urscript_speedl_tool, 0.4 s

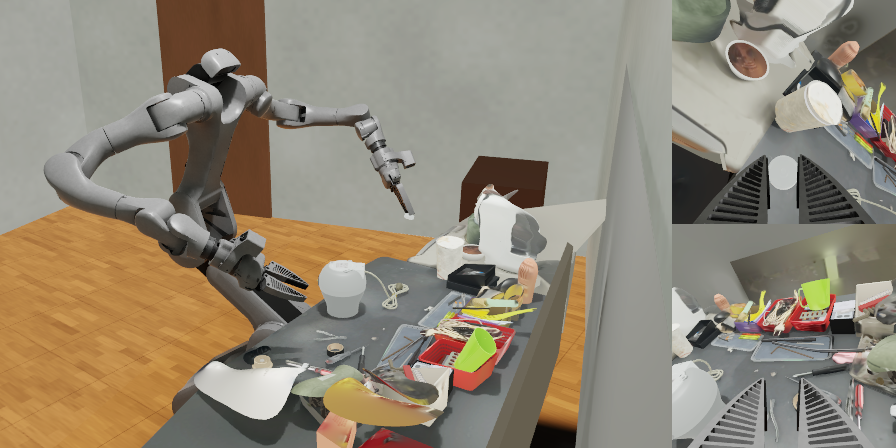R -87 715 1468, 86 51 12, -7 33 -94, 34. L 252 720 2088, 40 76 -50, -3 -54 -84, 30. Camera 884, 0 34 94, 100 0 0

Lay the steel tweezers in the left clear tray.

speedl(in_tool([-0.137, 0.134, 0.058, -0.72, -0.39, 0.00]), a=5) # right
rq_move(199) # right
speedl(in_tool([0.118, -0.172, 0.144, 0.60, 0.34, 0.56]), a=5) # left
rq_move(203) # left
